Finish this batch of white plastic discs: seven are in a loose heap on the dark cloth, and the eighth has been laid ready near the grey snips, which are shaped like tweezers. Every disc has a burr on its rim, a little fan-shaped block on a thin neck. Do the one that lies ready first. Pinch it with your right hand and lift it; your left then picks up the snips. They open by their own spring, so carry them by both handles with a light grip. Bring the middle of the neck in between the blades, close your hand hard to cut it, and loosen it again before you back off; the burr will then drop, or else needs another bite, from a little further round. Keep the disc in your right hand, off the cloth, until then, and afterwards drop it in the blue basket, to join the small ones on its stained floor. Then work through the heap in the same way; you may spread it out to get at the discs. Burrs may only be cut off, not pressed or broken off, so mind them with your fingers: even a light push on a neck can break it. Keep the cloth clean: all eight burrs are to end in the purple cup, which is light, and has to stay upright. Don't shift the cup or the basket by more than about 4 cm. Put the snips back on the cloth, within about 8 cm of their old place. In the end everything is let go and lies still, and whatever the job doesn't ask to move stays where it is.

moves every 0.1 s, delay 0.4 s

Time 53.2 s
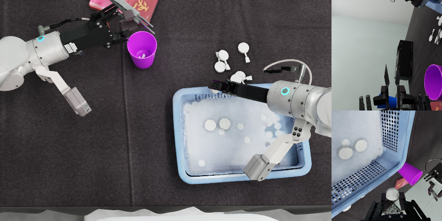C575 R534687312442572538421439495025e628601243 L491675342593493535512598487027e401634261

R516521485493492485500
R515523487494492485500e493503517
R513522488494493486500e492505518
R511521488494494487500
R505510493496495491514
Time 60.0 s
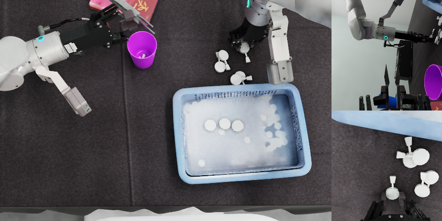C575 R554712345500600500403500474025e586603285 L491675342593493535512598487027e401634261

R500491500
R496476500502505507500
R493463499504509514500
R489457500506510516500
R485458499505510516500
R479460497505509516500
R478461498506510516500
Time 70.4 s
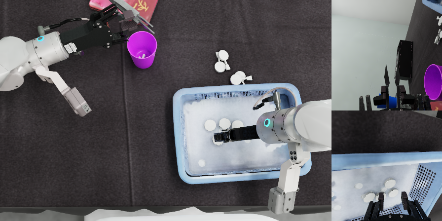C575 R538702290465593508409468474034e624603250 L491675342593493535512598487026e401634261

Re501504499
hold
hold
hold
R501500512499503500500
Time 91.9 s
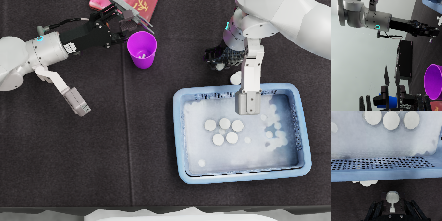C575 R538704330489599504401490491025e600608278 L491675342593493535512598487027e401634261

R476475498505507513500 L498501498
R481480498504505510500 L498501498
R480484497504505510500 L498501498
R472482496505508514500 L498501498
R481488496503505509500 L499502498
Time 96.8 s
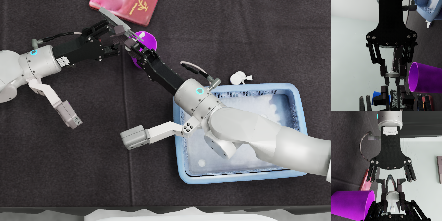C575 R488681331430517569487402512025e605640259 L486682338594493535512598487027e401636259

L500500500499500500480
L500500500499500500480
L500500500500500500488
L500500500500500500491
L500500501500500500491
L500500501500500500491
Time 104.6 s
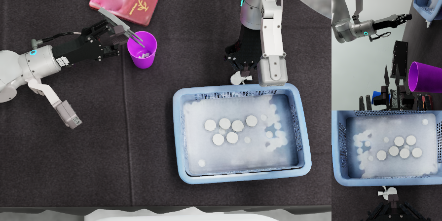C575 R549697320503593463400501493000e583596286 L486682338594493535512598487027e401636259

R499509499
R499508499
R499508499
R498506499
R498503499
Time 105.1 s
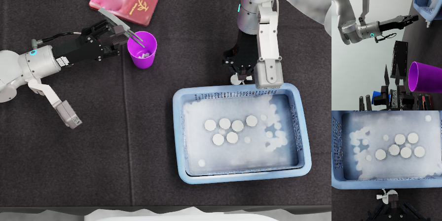C575 R549702320503592462400500493000e581600287 L486682338594493535512598487027e401636259

hold
hold
hold
hold
hold
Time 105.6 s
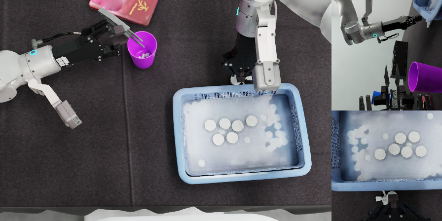C575 R548704320503592461400500493000e581602287 L486682338594493535512598487027e401636259

hold
R500506498
R500511496
R500512495
R500511495
R500509496
R500507497
R500506497
R501507497
R501507496
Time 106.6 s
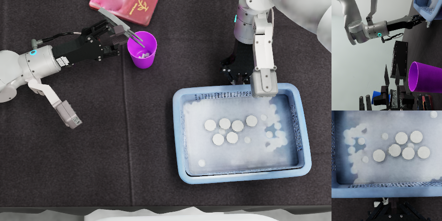C575 R548709318503592461400500492000e581605287 L486682338594493535512598487027e401636259

R500505497
R500502499
R500501500
hold
hold
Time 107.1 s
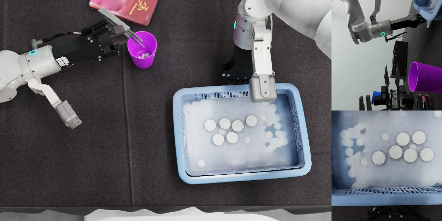C575 R549712316503592461400500492000e582607287 L486682338594493535512598487026e401636259

R500500504
R500500508
R499500509
R499501508
R500501508
R501501508
R501501505
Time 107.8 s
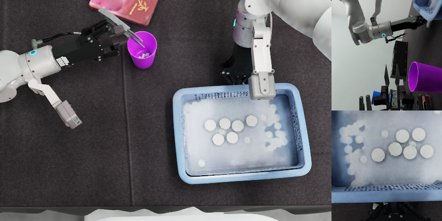C575 R548712319502592461400499493000e580608287 L486682338594493535512598487026e401636259

hold
R499493498
R500486497
R501480500
R503478501
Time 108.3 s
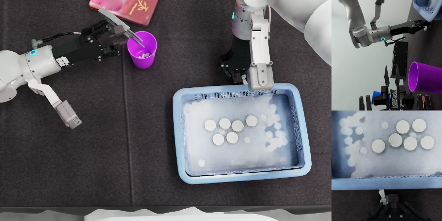C575 R548712322503592462400500493000e578610287 L486682338594493535512598487026e401636259

R503486503503495500500e502482500
R503494504505490501500e507489498
R502497503506486502533
R498498504507485505533
R497498503506484505525
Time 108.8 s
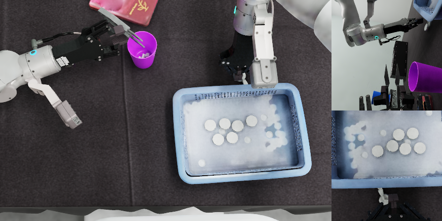C575 R548705322502593463400499490000e580605287 L486682338594493535512598487026e401636259

R503496504506483503507e494474501
R505495506507482502500e508488497
R501496504507485503500
R498497504507485504500
R497499503507485505500
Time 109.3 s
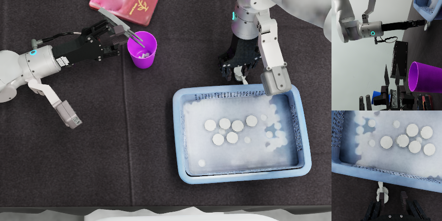C575 R548704324505597477407496463033e584599286 L486682338594493535512598487026e401636259

R497500501506485505500e512494494
R498499501506485504500e507486495
R502497504507485502500
R502498504507486503500
R501499501504493502500
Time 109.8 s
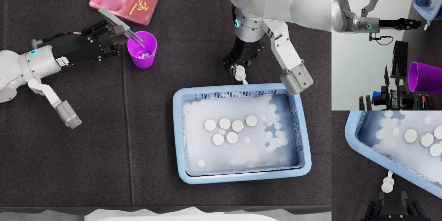C575 R547704327503600491422496437033e590597283 L486682338594493535512598487026e401636259

R502499499e500493499
Re497494501
hold
hold
hold
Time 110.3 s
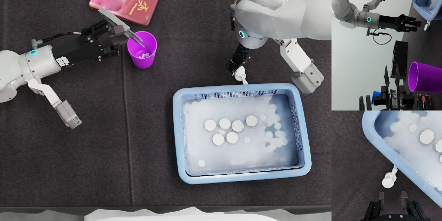C575 R547703329500600500434500425033e594593281 L486682338594493535512598487026e401636259

hold
R502505500500504500500
R504510501500508500500
R505513501499507500500
R503512501499505500500
R502510501500503500500
R501507501500502500500
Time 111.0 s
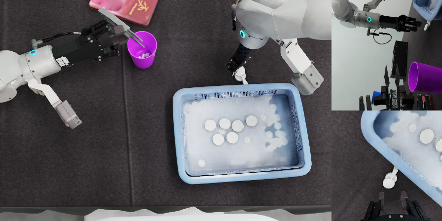C575 R548704329500600501430500428033e593593282 L486682338594493535512598487026e401636259

R501507500
R500508500
R500508500
R500506500
R500504500
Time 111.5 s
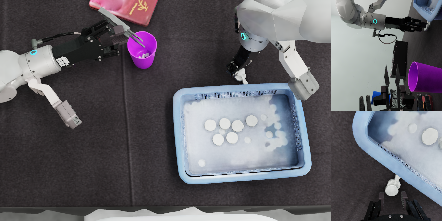C575 R550709329500600500427500432033e593596282 L486682338594493535512598487026e401636259

R501502500
hold
hold
R501501500500500500486
R501501500500500500486
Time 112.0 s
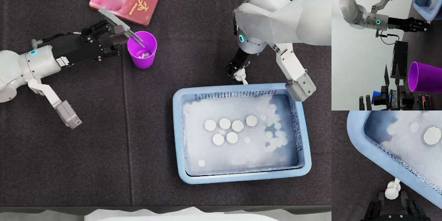C575 R549711329500600500427500432033e592598282 L486682338594493535512598487026e401636259

R501501500500500500491
R500500500500500500495
R500500500500500500495
R500500500500500500495
R500496500500500500505
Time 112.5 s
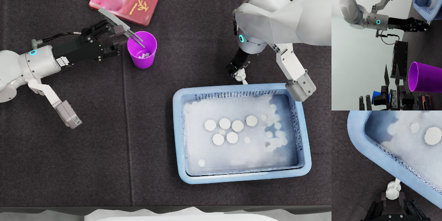C575 R549711329500600500427500432025e593597282 L486682338594493535512598487026e401636259

R500491500
R497477501502505506500 L500498501
R493466502503510513500 L500497502
R496475504503506509500 L500497502
R493476505503506509500 L500497502
R485470504503509514500 L500497502
R483464506504511515500e519488482 L500496502
R481465505503511515500e516489484 L499496503500501500500
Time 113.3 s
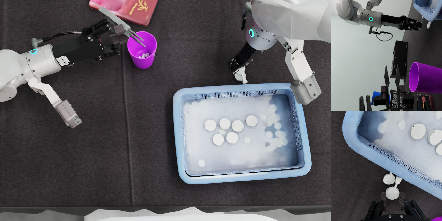C575 R548702329489599502421493439025e600594277 L486682338594493535512598487026e401636259

R489478504502506509500 L499497502
R488481504503506509500 L499497503
R478476505503509513500 L500497502
R473476506503511515500 L500496503
R472480506503511515500 L500496503
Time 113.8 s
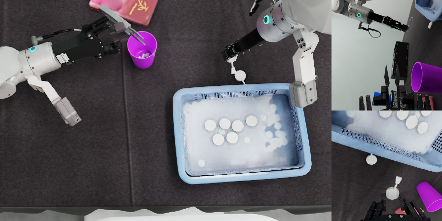C575 R541689330468594509416476452025e608591271 L486680339594494534512598486026e401635260

R472487503503510515500 L500495503
R472491503503510515500 L500496502
R475494502502510515500 L501496502
R477495502502510515500 L501497503500501499500
R480495501502510516500 L502497503
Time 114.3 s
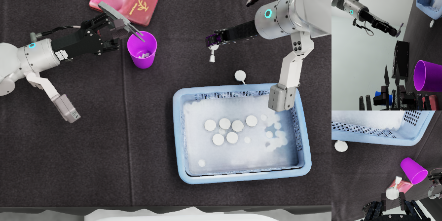C575 R528679333447582522417456466025e613593266 L486679340594493534512598486026e401635260

R482495499502510516500 L503497503
R485497499502511515500 L503497503
R486497499502511515500 L504497503
R488498499502510515500 L504498502
R489498499502510516500 L504498503
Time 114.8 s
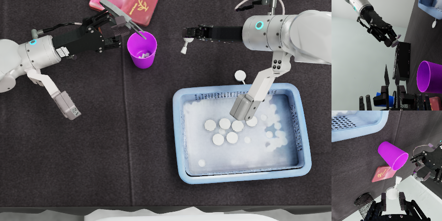C575 R517676336433564537427435479025e616599263 L487678341594493533512598486026e402635261

R490498499502510516500e502522494 L504497503501501500500
R491499498502510515500 L504497503
R494500497501506509500 L501498502
R494501497500506509500 L502498502
R492496501502509513500 L503498503
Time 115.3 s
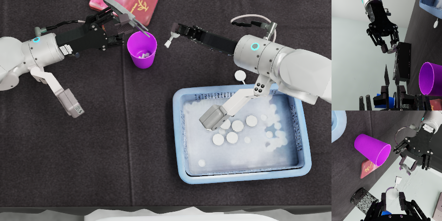C575 R512674337427541554445417489025e618607261 L489677342594493532512598486026e403635262

R491499498502509514500 L504498503
R491499498502508513500 L503498503
R494500498500504507500 L501498502
R496501498 L500499502
R498498500
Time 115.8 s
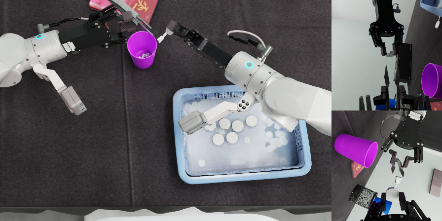C575 R509673337430524567462408493025e617615260 L491676342595492532512598487026e403635263

R498498500
R498498500
R498498500
R498498500
hold
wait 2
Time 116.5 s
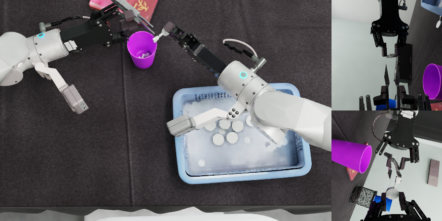C575 R508673337431520570468405495025e615619260 L491676343595492532512598487026e404635263

hold
R497502504
R495503507
R493503509
R492503509
R492503508
R494503506
R495502505
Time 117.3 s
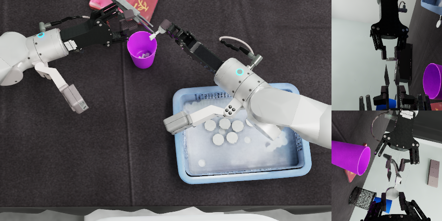C575 R506674339431519570468405495025e614620262 L491676343595492532512598487026e404635263

R496502505
R496502506
R496503506
R498502503
hold
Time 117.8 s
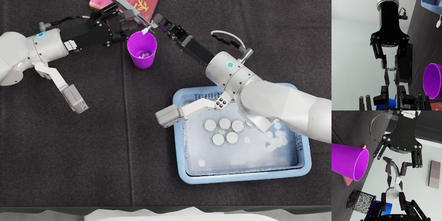C575 R503675342431519570468405495025e611621265 L491676343595492532512598487026e404635263

hold
hold
L500500500500500500480
L500500500500500500480
L500500500500500500488
